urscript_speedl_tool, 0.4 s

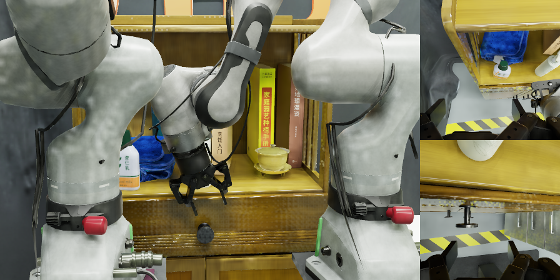R 0 425 1192, 30 93 23, 94 -33 9, 70. L -275 25 1143, -4 87 48, 100 2 4, 88. Camera 416, 0 22 98, 100 0 0

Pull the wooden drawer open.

speedl(in_tool([0.000, -0.040, 0.083, 0.00, 0.01, 0.00]), a=5) # right
rq_move(52) # right
speedl(in_tool([0.000, 0.000, 0.000, 0.00, 0.00, 0.00]), a=5) # left
rq_move(0) # left
